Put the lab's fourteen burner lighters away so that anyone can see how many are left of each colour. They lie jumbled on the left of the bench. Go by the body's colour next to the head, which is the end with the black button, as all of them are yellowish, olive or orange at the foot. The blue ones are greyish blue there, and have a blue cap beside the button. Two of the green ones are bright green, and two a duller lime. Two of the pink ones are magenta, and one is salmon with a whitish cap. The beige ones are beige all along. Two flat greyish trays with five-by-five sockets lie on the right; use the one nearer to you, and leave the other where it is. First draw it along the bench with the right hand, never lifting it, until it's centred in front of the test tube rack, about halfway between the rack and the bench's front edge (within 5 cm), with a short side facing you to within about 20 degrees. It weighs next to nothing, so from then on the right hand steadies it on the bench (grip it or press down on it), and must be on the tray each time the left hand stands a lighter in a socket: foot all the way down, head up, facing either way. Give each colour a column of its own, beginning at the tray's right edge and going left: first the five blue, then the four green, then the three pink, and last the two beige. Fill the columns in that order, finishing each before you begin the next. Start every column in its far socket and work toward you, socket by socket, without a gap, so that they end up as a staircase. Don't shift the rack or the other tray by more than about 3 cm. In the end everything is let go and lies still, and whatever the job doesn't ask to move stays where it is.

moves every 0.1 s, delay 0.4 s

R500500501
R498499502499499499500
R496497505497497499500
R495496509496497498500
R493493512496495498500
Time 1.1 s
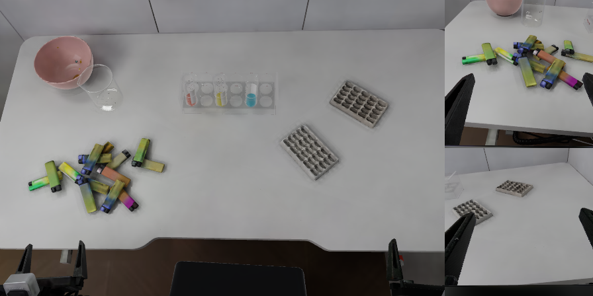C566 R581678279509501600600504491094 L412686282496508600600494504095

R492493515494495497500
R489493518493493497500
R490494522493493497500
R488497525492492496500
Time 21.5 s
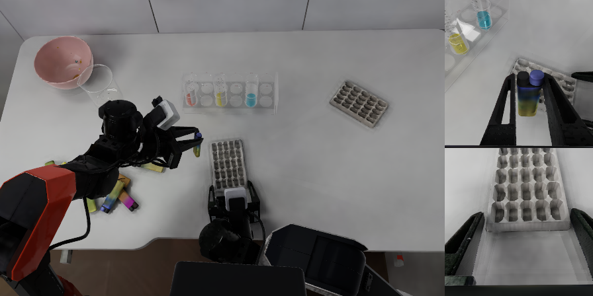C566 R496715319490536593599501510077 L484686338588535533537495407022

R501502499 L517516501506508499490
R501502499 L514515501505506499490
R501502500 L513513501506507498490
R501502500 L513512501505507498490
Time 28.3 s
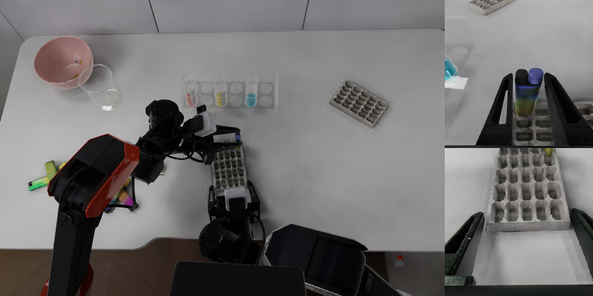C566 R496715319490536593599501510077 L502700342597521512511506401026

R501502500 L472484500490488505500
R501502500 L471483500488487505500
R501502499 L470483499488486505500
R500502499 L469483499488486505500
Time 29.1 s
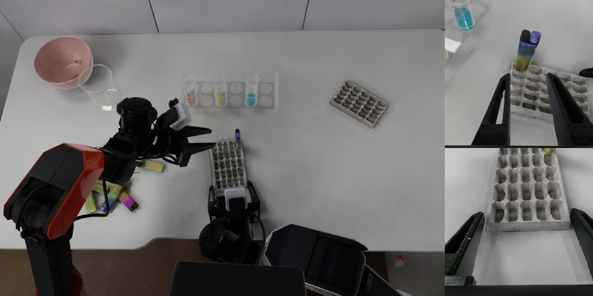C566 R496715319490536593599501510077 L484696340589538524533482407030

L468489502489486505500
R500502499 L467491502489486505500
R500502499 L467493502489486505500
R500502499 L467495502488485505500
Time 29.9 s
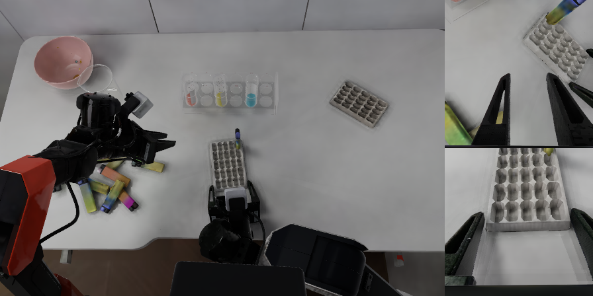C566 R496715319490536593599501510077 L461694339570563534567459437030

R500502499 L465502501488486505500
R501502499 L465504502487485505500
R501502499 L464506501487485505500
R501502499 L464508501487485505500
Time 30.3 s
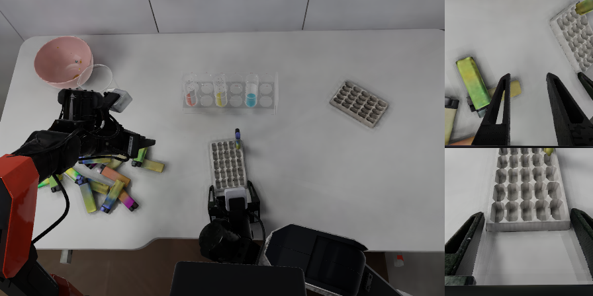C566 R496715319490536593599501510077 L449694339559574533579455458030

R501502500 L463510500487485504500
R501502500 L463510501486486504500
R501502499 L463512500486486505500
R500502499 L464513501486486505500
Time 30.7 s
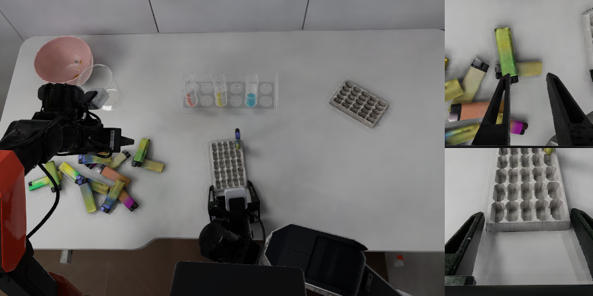C566 R496715319490536593599501510077 L435696338546584529589456485030

R501502499 L465514499485486504500
R501502499 L467514500486487503500
R501502499 L478512500491491502500
R501502500 L481512500491493502500
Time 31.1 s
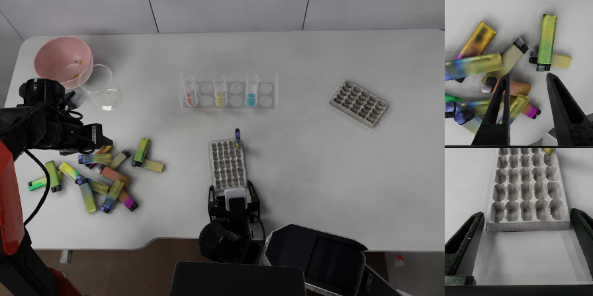C566 R496715319490536593599501510077 L424699337537590521592461506030

R501502500 L482510499490493502500
R500502499 L483510500491493502500
R500502499 L486511500492494502500
R501502499 L488510500492495501500
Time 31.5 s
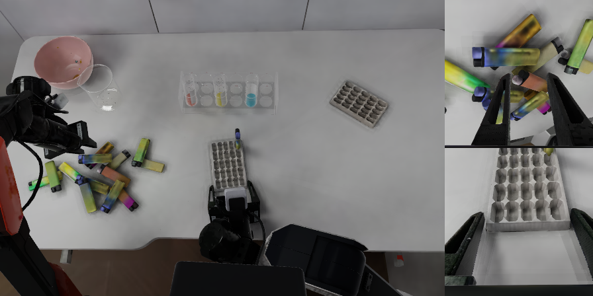C566 R496715319490536593599501510077 L415702337532594513591466523030

R501502500 L490509500493496501500
R501502499 L491509500494497501500
R501502499 L494507500490476500500
R501502499 L496504501485454499500
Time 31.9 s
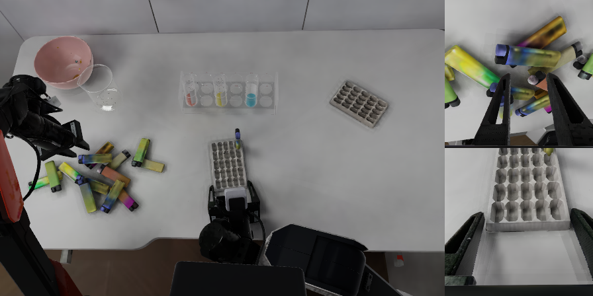C566 R496715319490536593599501510077 L410704336529596505590471533030

R501502500 L497502500485448500500
L497501500485448500500
R501502499 L498501500485448500500
R500502499 L498501500485448500500
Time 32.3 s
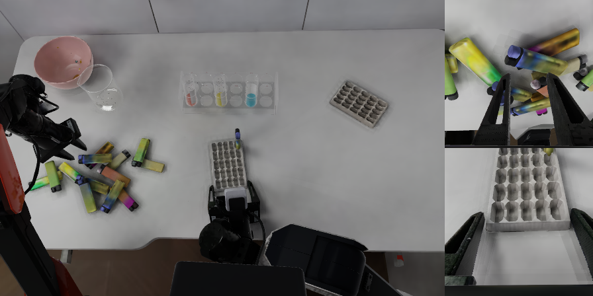C566 R496715319490536593599501510077 L409706336529596501572478566030

R501502499 L498504499492471500500
R501502499 L498506499499494500500
R501502499 L498507500
R501502500 L498504500
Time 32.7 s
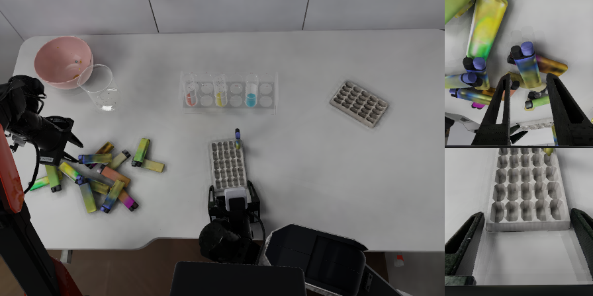C566 R496715319490536593599501510077 L408706337528596500502499600030

R501502500 L498502500
R501502499
R500502499
R500502499
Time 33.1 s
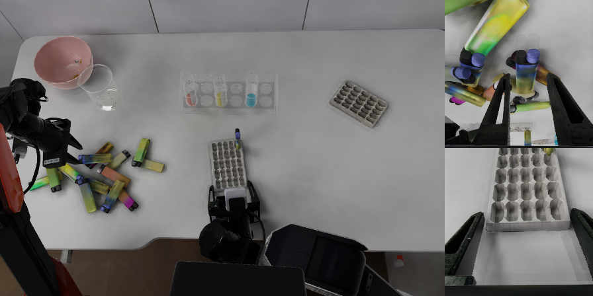C566 R496715319490536593599501510077 L408709337528596501496500600030

R501502499
R501502499
hold
R501502500
R501502500
hold
R500502499
R500502499
R501502499 L501505500499500505500
R501502500 L501510499498500510500
L504510499499501507500
R501502499 L506507500
R500502499 L503506500
R500502499 L502507500
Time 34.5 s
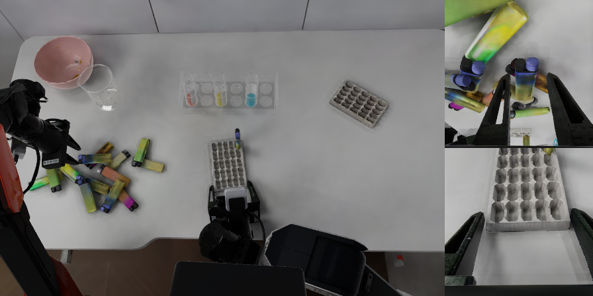C566 R496715319490536593599501510077 L407712337520598500495501600030

R501502499 L502505500
R501502500 L502504500
R501502500 L502502500499500500470
R501502499 L502501500499500500470
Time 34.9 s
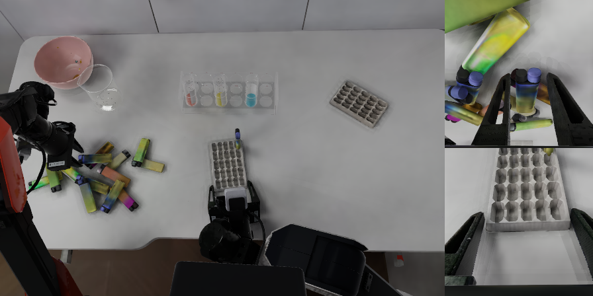C566 R496715319490536593599501510077 L407714337519598500496500600030

R500502499 L502501500500500500479
R501502499 L502501500500500500479
R501502499 L502500500500500500479
L501498500
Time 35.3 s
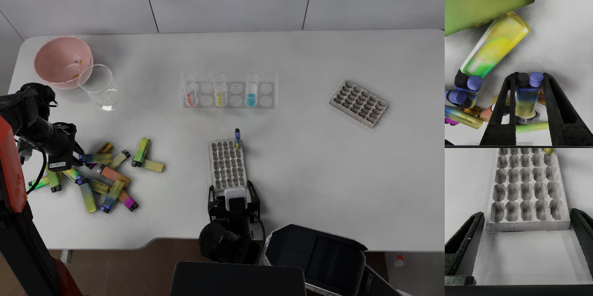C566 R496715319490536593599501510077 L407714337519598501496500600022

R501502500 L501495500
R501502500 L500488500
R501502499 L500482501
R500502499 L499474502
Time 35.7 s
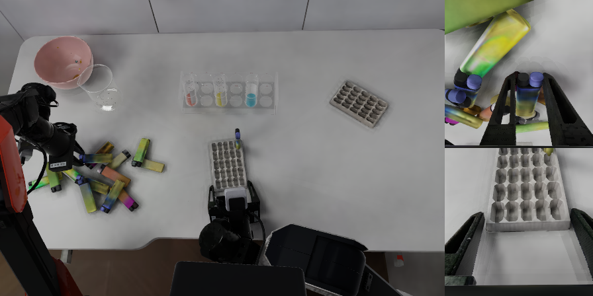C566 R496715319490536593599501510077 L408714337519598501496500600022

R500502499 L499468502
R501502499 L499476502
R501502500 L499489502
R501502500 L499496500
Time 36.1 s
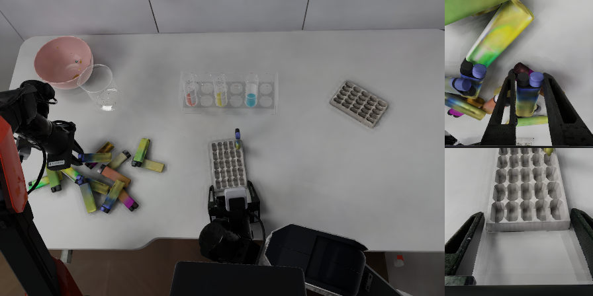C566 R496715319490536593599501510077 L408710336520598498496503600022

R501502499 L499498500
R500502499 L499498500
R501502499 L499498500
R501502499 L499498500
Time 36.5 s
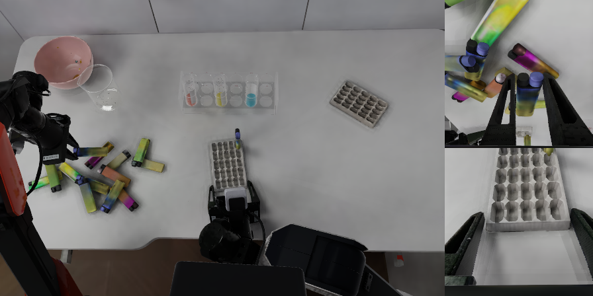C566 R496715319490536593599501510077 L408704337520598500496501600022

R501502499
R501502500
R501502500
R501502499
R500502499
R501502499
R501502500 L506497500504506499490
R501502500 L512495500507512499490
R501502499 L518491499510515498490
R500502499 L523489499511516497490
R501502499 L524487499512517497490
R501502499 L525487499512517498490
R501502500 L525488499512517498490
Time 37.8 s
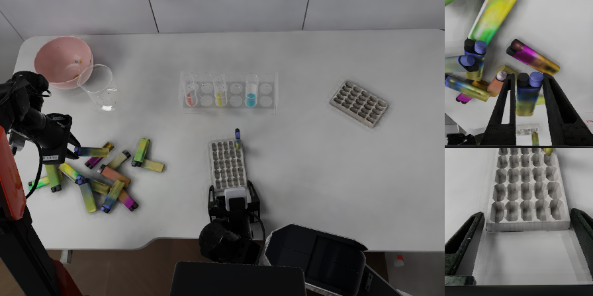C566 R496715319490536593599501510077 L411703337521598505509493599022

L526488499512517498490
R501502499 L525488499512517498490
R500502499 L524488499512517498490
R500502499 L523489498512517498490
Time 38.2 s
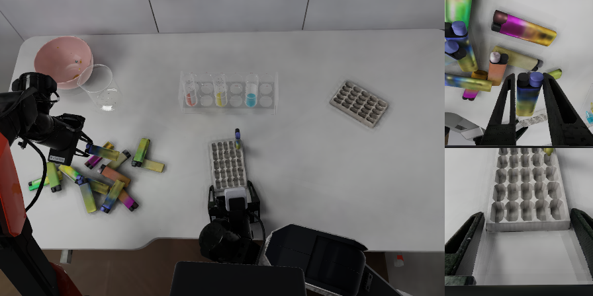C566 R496715319490536593599501510077 L419699337527595514530478593022

R501502499 L523490498513517498490
R501502499 L524491498513517499490
L524491498513517499490
R501502500 L524491498513517499490
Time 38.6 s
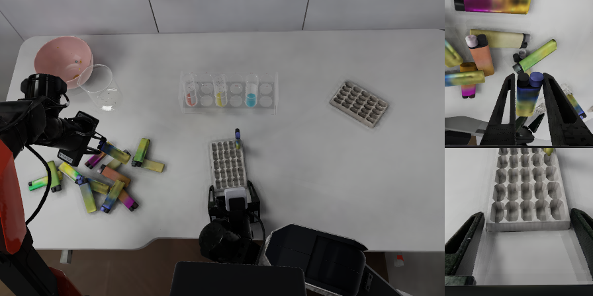C566 R496715319490536593599501510077 L428695337534591524552461576022

R501502500 L523492498512516499490
R501502499 L523492498512516499490
R500502499 L523493498513516499490
R501502499 L523494497513516499490
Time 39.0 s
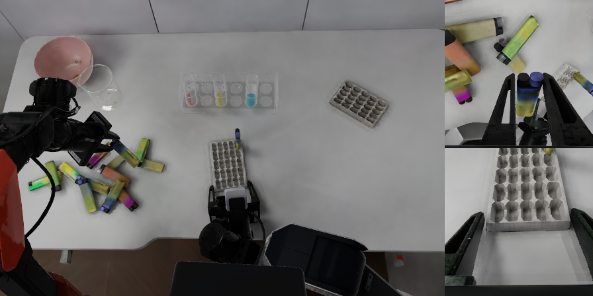C566 R496715319490536593599501510077 L437692337542586531566448554022

R501502499 L523495496513517499490
R501502499 L523495497513516499490
L523496497513516499490
R501502500 L523497497513516499490
